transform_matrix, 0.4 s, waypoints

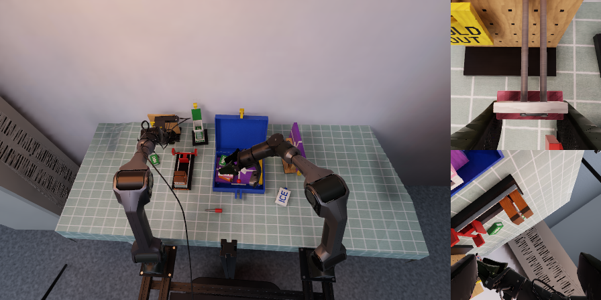R 315 48 176, -10 85 -51, -82 22 53, 78. L 489 317 95, 49 1 -87, 2 -100 0, 42. Camera -126 20 1053, 50 3 -86, 2 -100 -2
right matrix: -0.568 -0.817 -0.099 0.315 -0.470 0.224 0.854 0.048 -0.676 0.531 -0.511 0.176; gripper: 0.078
left matrix: 0.874 0.015 0.486 0.489 0.014 -1.000 0.007 0.317 0.486 0.000 -0.874 0.095; gripper: 0.042

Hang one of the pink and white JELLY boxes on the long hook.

right matrix: -0.502 -0.861 -0.079 0.314 -0.501 0.215 0.838 0.039 -0.705 0.460 -0.539 0.181; gripper: 0.079
left matrix: 0.872 0.007 0.490 0.498 0.003 -1.000 0.009 0.317 0.490 -0.006 -0.872 0.095; gripper: 0.037
